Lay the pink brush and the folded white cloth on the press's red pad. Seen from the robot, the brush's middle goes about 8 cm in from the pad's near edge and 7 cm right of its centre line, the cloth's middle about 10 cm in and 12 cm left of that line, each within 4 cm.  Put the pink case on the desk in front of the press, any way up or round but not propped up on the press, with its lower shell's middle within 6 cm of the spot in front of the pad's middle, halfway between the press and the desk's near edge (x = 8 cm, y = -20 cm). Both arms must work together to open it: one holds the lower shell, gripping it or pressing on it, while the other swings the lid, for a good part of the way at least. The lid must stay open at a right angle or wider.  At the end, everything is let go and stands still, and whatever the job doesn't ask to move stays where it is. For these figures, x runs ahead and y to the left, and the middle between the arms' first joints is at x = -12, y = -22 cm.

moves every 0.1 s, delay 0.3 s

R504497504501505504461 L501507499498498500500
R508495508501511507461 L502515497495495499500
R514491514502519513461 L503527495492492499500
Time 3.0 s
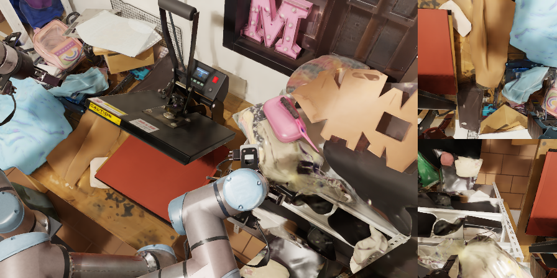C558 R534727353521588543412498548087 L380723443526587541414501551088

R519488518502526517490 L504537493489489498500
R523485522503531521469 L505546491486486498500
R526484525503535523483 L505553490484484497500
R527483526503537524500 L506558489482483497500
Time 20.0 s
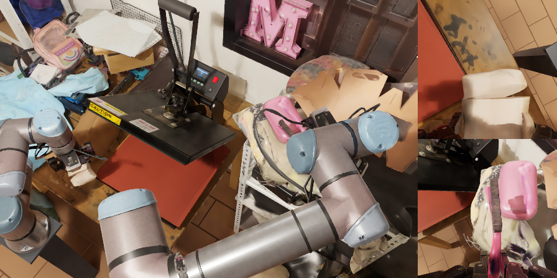C558 R564715369482592534589500546018 L389788399495600508412500453073

hold
hold
hold
R488503491500502500490 L503502500501502501490
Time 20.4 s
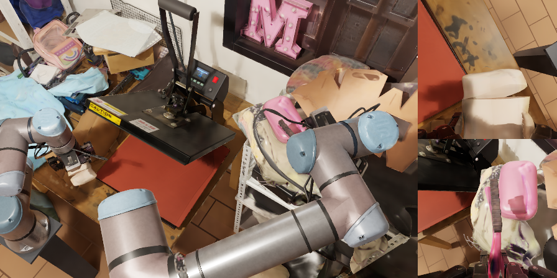C558 R564715369482592534589500546018 L390787399496600509412500453073

R475506482500504500490 L507502500501504501490
R453511468500508500490 L511502500502506501490
R436514457500511500490 L515502501502508501490
R423520453500513500490 L519502501503510501490
R414526451500514500490 L522502501503512501490
R409535457500513500490 L525502500504514501490
R407542463500513500490 L527503500504515501490
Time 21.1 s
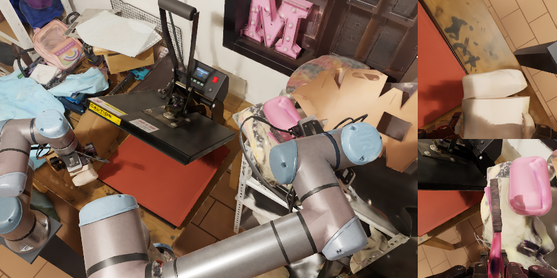C558 R555717363484592535591500541018 L392787399495599510410500457073

R407551473500512500490 L529503500505516501490
R407557480500511500490 L530503500505517501490
R409563488500510500490 L531503500505517501490
R410567494500510500490 L531503500505517501490
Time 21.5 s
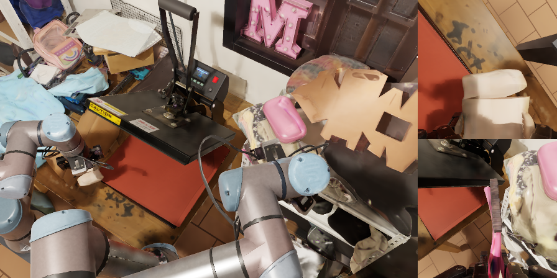C558 R534724352488592536595500531018 L397788400496599514406501467073

R412569499500509500490 L531503501505518501490
R413571501500509500490 L531503501505518501490
R414572503501508500490 L531503502505518501490
R416572505501508500490 L531503502505518501490
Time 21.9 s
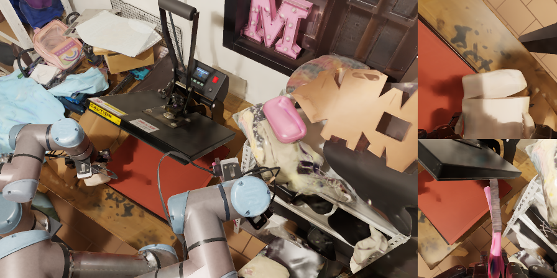C558 R511738349491592537598500522018 L404789400497598518402501480073

R420573511501507500490 L529504503504517501490
R424573516500507500490 L528505504504517501490
R433573525500506500490 L526506506504516500490
R440573533500505500490 L524507507504516500490
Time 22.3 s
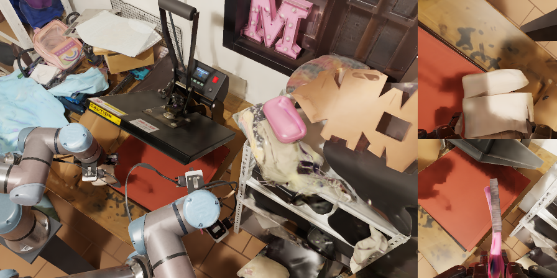C558 R491755350494592538599500515018 L412789400500597523400501495073

R450571542501503500490 L520508510504515500490
R459570549 L516509512504514500490
R466568554 L511511515503512500490
R472566557 L508512517503511500490
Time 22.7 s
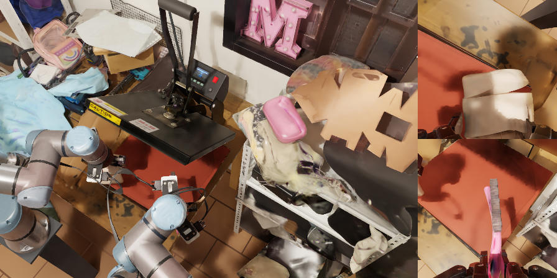C558 R475773356496592538599500510018 L418790401503597526400501509073

R477560554 L506512517502510500490
R480554549 L504511516502509500490
R486540535 L502509512501506501490
R491526522 L501506508501504501490
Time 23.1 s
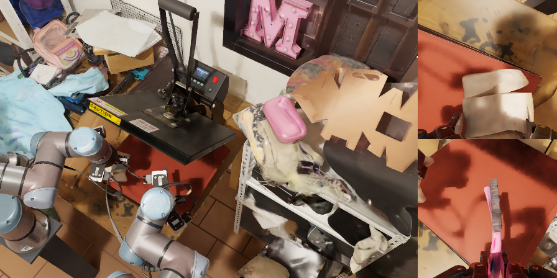C558 R467788369496592539600500509018 L422792404506596528402501519073

R495515512 L500504505
R497508505 L499503503
R499504502 L499502502
R499502501 L499502501
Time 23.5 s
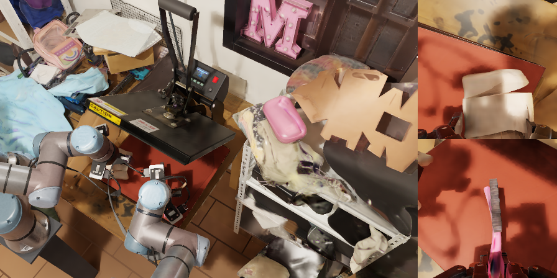C558 R463799378496592539600500509018 L423794407508596529403500525073

L499502500
hold
hold
hold
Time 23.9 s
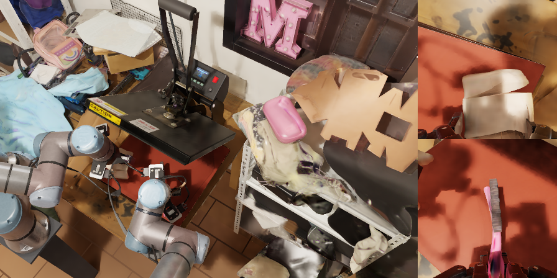C558 R462800379496592539600500509018 L423795408508595529403500526073

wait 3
R500504501 L502505505
R500508503 L503511510
R500512505 L504516515
R500514506 L504520517
R500514505 L504520517
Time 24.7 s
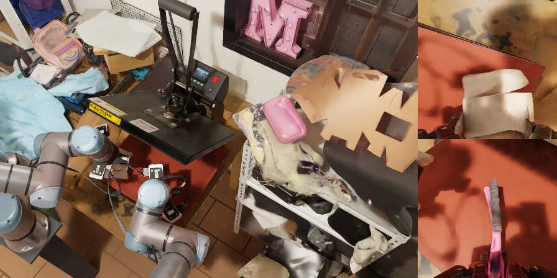C558 R462801379496592539600500509018 L423796408507595529403500526073

R500514504 L504520516
R500513503 L503520515
R500512502 L503519514
R500509501 L502515510
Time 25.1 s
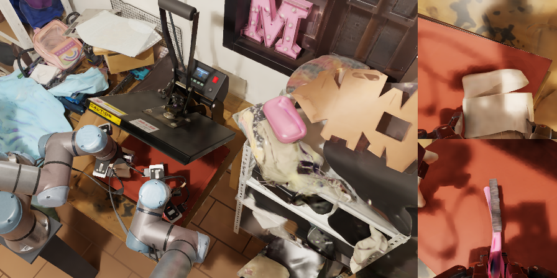C558 R462804380496592539600500509018 L424800412508595529403500526073

R500506501 L501510507
R500503501 L500506504
L500503502
hold
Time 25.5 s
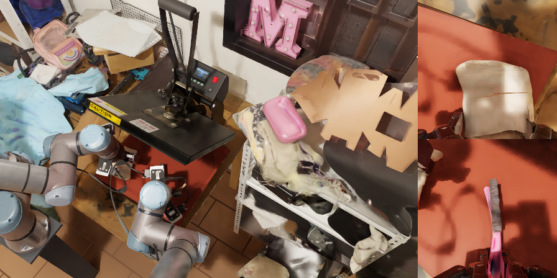C558 R462806381496592539600500509018 L425804415507595529403500526073

hold
hold
hold
hold
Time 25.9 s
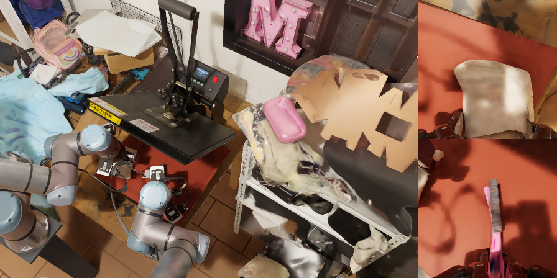C558 R462807381496592539600500509018 L425805416507595529403500526073

hold
R500500500500501500540 L500500500500500500515
R500500500500501500540 L500500500500500500515
R500500500500501500540 L500500500500500500515
R500500500500500500540 L500500500500500500515
R500500500500500500540 L500500500500500500512
R500500500500500500540
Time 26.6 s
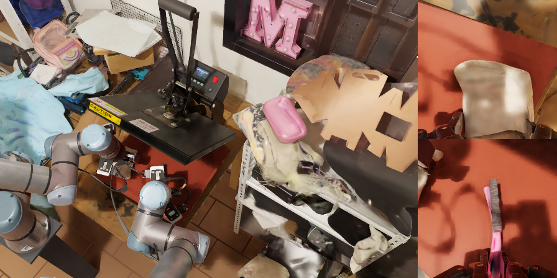C558 R462807381497592539600500509020 L425805416507595529403500526074

R500500500500500500538
R500500500500500500529
R500500500500500500527
R500500500500500500518
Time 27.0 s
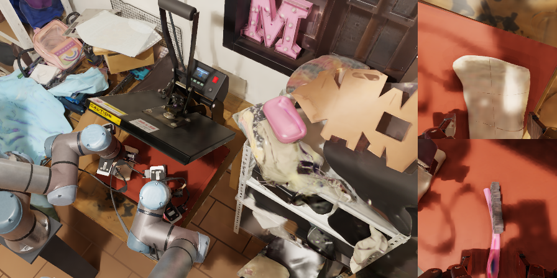C558 R462807381497592539600500508059 L425805416507595529403500526087

R500500500500500500505
hold
hold
hold
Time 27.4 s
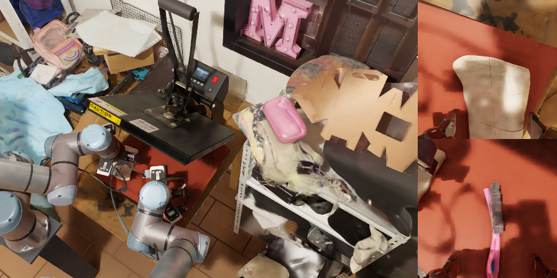C558 R462807381497592539600500508087 L425805416507595529403500526087

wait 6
R501487494 L498491494
R501475487 L496482488
R504459477 L493472481
R506447468 L493464477
R510439455 L488464465503507501500
R514435444 L484466456505514502500
R521432438 L480473445508523504500
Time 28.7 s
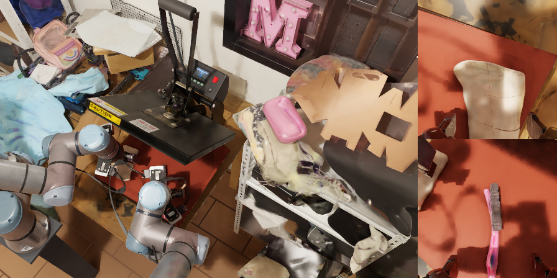C558 R463800377497592539600500508087 L423801412507596529403499526087

R526431434499499499500 L476480439510529506500
R535429441498499498500 L474486436512533508500
R543427448497498497500 L474490435513535508500
R553427460495498495500 L476495438514536510500
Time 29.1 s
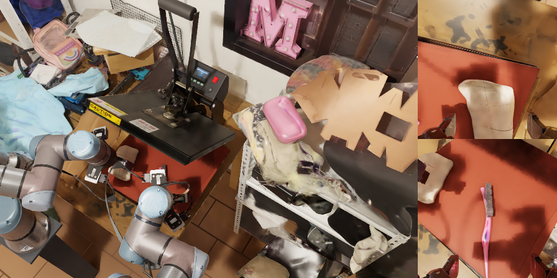C558 R467786367497592539600500508087 L420794403508595531406497535087

R560426470494497494500 L478498441515536510500
R567428480493497493500 L481502445515535511500
R572429488493496492500 L483505449516535512500
R576430493492496492500 L486508452516534513500
